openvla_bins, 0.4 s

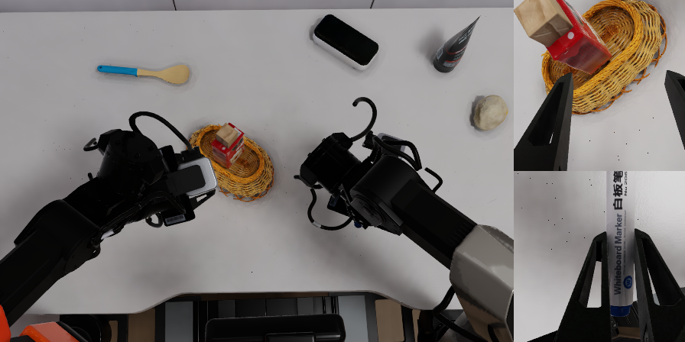R 172 58 819, 16 9 98, 92 35 -18, 15. L -80 7 766, 58 -21 79, 32 95 2, 51. Camera 909, 0 -30 -96

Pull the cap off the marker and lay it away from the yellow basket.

97 132 121 129 78 45 0 121 153 135 177 138 180 141
